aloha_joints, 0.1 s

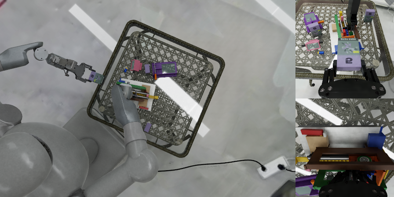R joints 95 10 -119 -74 -33 -51 38, 456 -4 93, 8 6 -99, -56 83 0, 5. L joints -31 85 55 -111 -58 3 -38, 380 198 183, 37 -79 -49, -91 -42 -1, 50. Camera 414 -191 1491, 7 7 -99, 71 -70 0
[-0.548, 1.484, 0.966, -1.935, -1.008, 0.053, -0.662, 0.72, 1.663, 0.171, -2.069, -1.283, -0.578, -0.897, 0.659, 0.07]

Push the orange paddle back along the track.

[-0.548, 1.484, 0.966, -1.936, -1.008, 0.053, -0.662, 0.10, 1.663, 0.184, -2.072, -1.276, -0.599, -0.907, 0.646, 0.00]
